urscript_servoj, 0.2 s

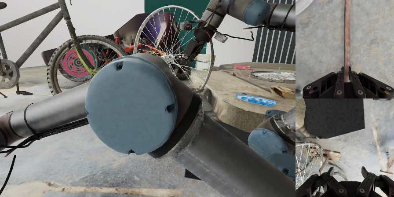R joints 77 -125 112 -104 -82 -13, 379 -98 412, 47 2 -88, -3 100 1, 88. L joints 116 -37 58 -111 -90 73, 670 647 16, 0 -1 -100, 73 69 0, 16. Camera 94 660 501, 51 -81 -30, -84 -54 0
servoj([1.3392, -2.1743, 1.9627, -1.8168, -1.4387, -0.2241]) # right
rq_move(0) # right
servoj([2.0162, -0.6377, 1.0125, -1.9457, -1.5659, 1.2720]) # left
rq_move(210) # left

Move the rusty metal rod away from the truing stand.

servoj([2.0162, -0.6366, 1.0140, -1.9461, -1.5666, 1.2720]) # left
rq_move(254) # left
